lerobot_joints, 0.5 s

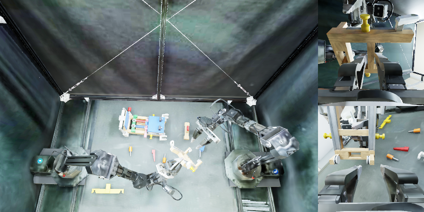R joints -60 -3 46 66 81 -113, 94 -185 164, -60 69 -41, 80 51 -33, 34. L joints -11 44 12 148 89 -85, 7 -113 190, 37 -79 48, 3 53 85, 14. Camera -215 28 1236, 44 -2 -90, 1 -100 3
{"right_j1.pos": -60.2, "right_j2.pos": -2.8, "right_j3.pos": 45.6, "right_j4.pos": 66.3, "right_j5.pos": 81.4, "right_j6.pos": -112.6, "right_grip.pos": 56, "left_j1.pos": -10.9, "left_j2.pos": 44.1, "left_j3.pos": 12.0, "left_j4.pos": 148.2, "left_j5.pos": 89.3, "left_j6.pos": -85.0, "left_grip.pos": 23}

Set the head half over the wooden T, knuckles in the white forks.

{"right_j1.pos": -55.0, "right_j2.pos": -1.9, "right_j3.pos": 47.2, "right_j4.pos": 70.1, "right_j5.pos": 76.9, "right_j6.pos": -113.5, "right_grip.pos": 54, "left_j1.pos": -10.9, "left_j2.pos": 44.1, "left_j3.pos": 12.0, "left_j4.pos": 148.2, "left_j5.pos": 89.3, "left_j6.pos": -85.0, "left_grip.pos": 0}
